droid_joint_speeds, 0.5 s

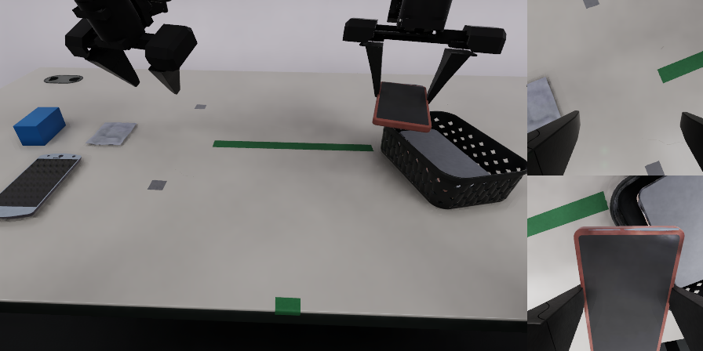R joints 19 123 95 -71 -5 39, 344 -180 130, -14 4 -99, -32 -95 1, 68. L joints -19 99 63 -26 4 4, 380 189 123, 37 -18 -91, -40 -91 2, 78. Camera -100 10 302, 81 1 -59, 2 -100 1

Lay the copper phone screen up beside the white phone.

[0.27, 0.04, 0.14, 0.02, -0.10, 0.96, 0.28, -0.32, -0.18, -0.04, -0.05, 0.03, 0.08, 0.00]
